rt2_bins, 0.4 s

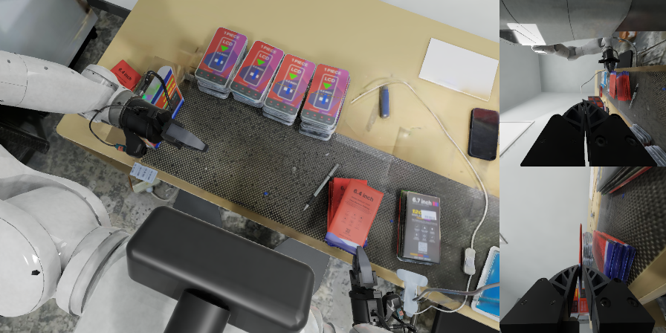R 167 -258 89, 90 43 -3, -2 -1 -100, 6. L 223 146 276, -7 -100 0, 0 0 -100, 0. Camera 91 -11 871, 22 9 -97, 39 -92 0

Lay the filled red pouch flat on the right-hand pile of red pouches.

0 128 127 106 127 129 126 255 128 128 128 128 128 128 255
